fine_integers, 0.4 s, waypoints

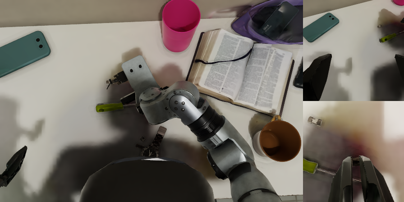R 295 32 39, 45 21 -87, 44 -90 1, 8. L 153 281 189, 77 -30 -57, -34 -94 3, 82. Camera 112 9 721, 22 0 -98, 0 -100 0
29523,3177,3873,-28601,-6572,-7614,775,15321,28141,18888,25928,-4413,13471,8180

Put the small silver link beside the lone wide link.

30804,8181,4028,-27769,-8526,-7284,0,15321,28144,18892,25931,-4416,13473,8180
